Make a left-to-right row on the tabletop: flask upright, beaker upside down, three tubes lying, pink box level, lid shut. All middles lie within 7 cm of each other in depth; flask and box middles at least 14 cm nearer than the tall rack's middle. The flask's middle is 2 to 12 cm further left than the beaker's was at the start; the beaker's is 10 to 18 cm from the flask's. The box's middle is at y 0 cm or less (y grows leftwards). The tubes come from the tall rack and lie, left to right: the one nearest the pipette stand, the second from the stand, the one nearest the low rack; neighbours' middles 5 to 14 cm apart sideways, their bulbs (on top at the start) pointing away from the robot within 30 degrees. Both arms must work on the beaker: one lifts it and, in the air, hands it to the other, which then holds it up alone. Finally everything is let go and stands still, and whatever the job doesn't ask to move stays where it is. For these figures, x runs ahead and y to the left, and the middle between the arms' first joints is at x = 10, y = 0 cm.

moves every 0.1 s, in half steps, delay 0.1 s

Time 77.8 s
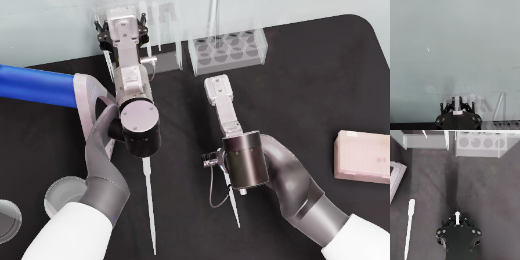C566 R516748346490591540597501524007e581686267 L466699398478514597598501522015e453670262

R502502498500500498517 L500500502500500498485
R502502498500500498517 L500500502500500498485
R500502500500500500514 L500500500500500500493
L500500500500500500494
L500500500500500500494
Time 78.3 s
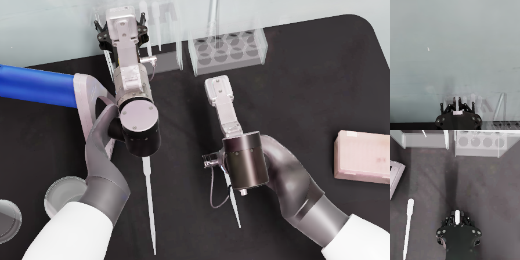C566 R516749346490591540597500524022e581686267 L465699398478514597598500522007e453670262

L500500500500500500494
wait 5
R500474500 L501494488
R500446500 L504490478496500500494
R514428503510498503500 L505496468492502499494
R528426505518498506500 L505498464492502497494
R532448501516498503500e561478494 L503500470494500497494
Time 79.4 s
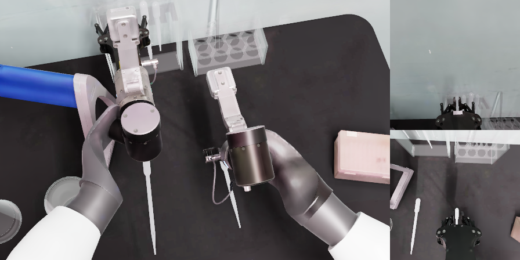C566 R517738346489590543597500524023e584684266 L466697394478517596598500522007e446671260

R536454499520498504500e570476484 L509504469490502499494
R548446501526496504500 L516508461486502499494
R542458498522496506500 L513504469490502497494
R541462496520496506500 L524510460484504497494
R543456496524496506500 L533518447474506496494
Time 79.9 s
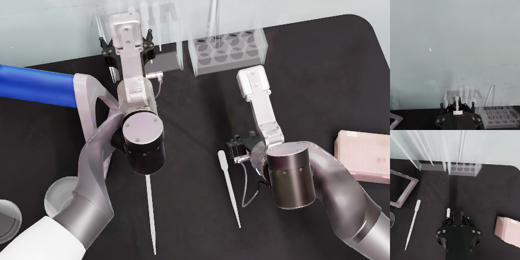C566 R527725347482578560596501527023e602680260 L470698384480528594598501521007e437673258

R542460498522498504500 L535514451478506494494
R543462496520498504500 L535514453480506494494
R545456496524496506500 L537522445474506496494
R543460496520498506500 L533518451478506496494
R535472493514498503500 L530524455478504496494
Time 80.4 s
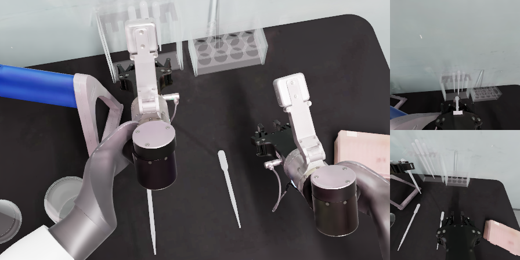C566 R537715347477565573596500529023e615675252 L479701373486546588599500515007e434674256

R526474496514498503500 L531538451472504495494
R524480498512500503500 L530534457476504496494
R512492497 L528536460478502496494
R504498496 L530548455474502498494
R500500498 L530544459476502498494
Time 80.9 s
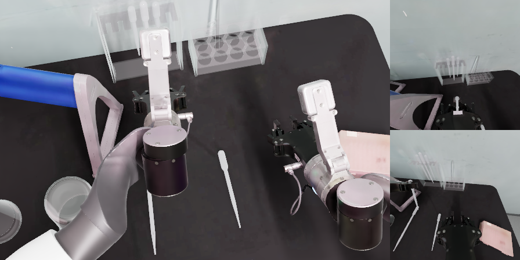C566 R542710347475557578595500530023e621671246 L486710362490564576599500513007e436676256

L526546460476502498494
L526550456472502495494
L526546460476502496494
L526546460476502498494
L528554456474502498494e513490509
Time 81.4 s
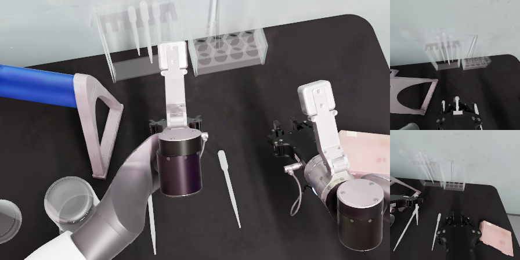C566 R542710347475557578595500530023e621671246 L493720352493579561599500511007e441678256

L526548462476502498494e507484511
L510548477482500500494
L510558481484500498494
L507544485488500499494
L503544488490502501494e501488506
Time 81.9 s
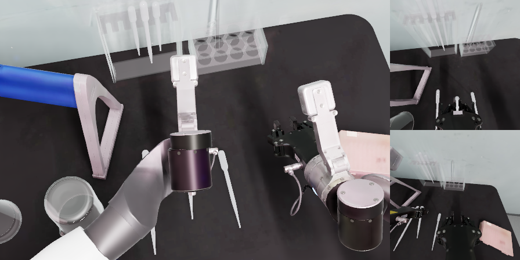C566 R542710347475557578595500530023e621671246 L498733345496589546599499510007e445677258

L501548494492502499494e501484508
L492544501
L492528499
L498524498496498502494
L500528496e506492505
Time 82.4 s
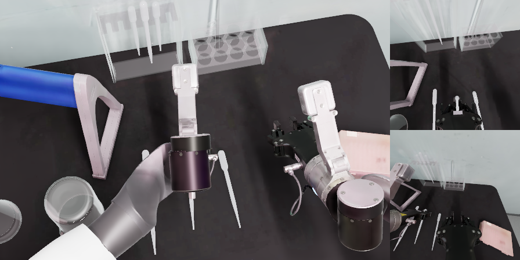C566 R542710347475557578595500530023e621671246 L498741344496591542600499510007e445675259

L501530494e502492504
L496518500
L494516499
L498516500
L498520498
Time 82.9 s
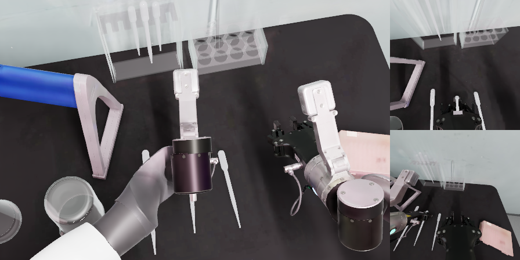C566 R542710347475557578595500530023e621671246 L498745344496591541600500510007e447674259

L498522496
L498518496e500492504
L498512496e498492504
L496502502
L496502502500500500517
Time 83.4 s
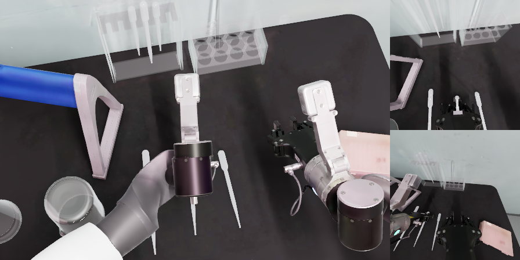C566 R542710347475557578595500530023e621671246 L498748343496591541600500510007e447674260

L496502500500500500517
L496502500500500500514
hold
hold
hold
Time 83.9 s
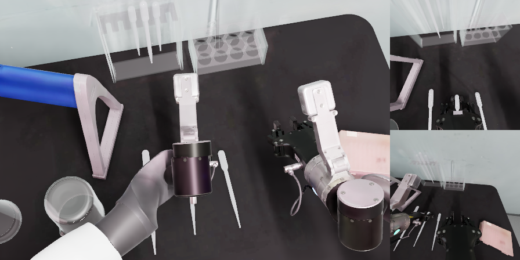C566 R542710347475557578595500530023e621671246 L498748343496591541600500510023e446673260

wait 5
L500474500
L500446500
L495416506512500501500
L491402505522500502500
L488404503530500503500
L488408503536500503500e440474496
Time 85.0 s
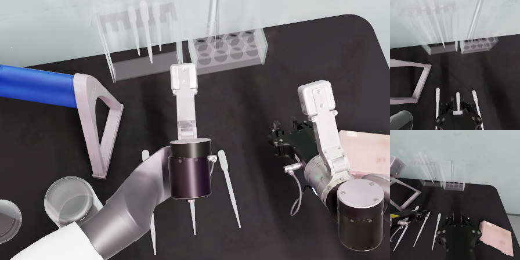C566 R542710347475557578595500530023e621671246 L496733343495587549599500510023e439671260

L486414499536502503500e442470497
L484412500536502505500
L488428501528500503500
L492444499522500500500
L494470499512500501500
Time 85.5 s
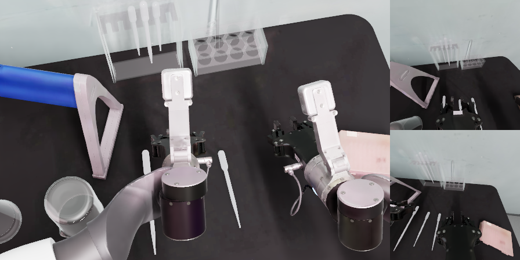C566 R542710347475557578595500530023e621671246 L493713343493569572600500510023e428667258

L498490498e494486503
Le498488504
L498496502
L498498502
hold
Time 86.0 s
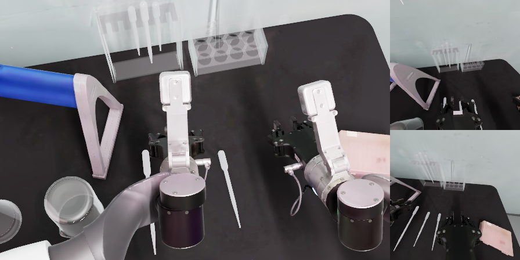C566 R542710347475557578595500530023e621671246 L493711343493567574600500510023e427665258

hold
hold
hold
hold
hold
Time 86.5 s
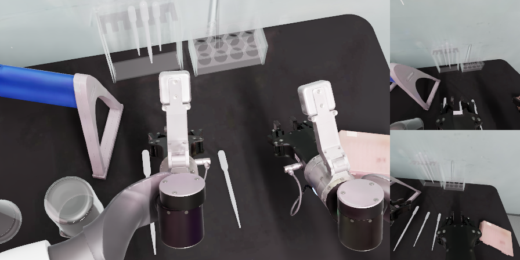C566 R542710347475557578595500530023e621671246 L493711343493567574600500510023e427665258

hold
hold
hold
hold
hold
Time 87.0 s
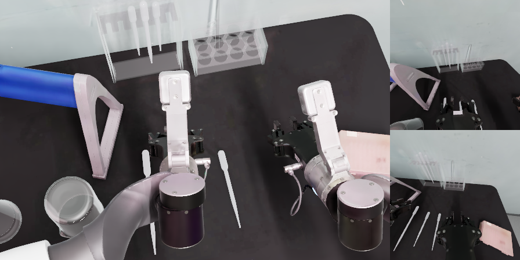C566 R542710347475557578595500530023e621671246 L493711343493567574600500510023e427665258

done
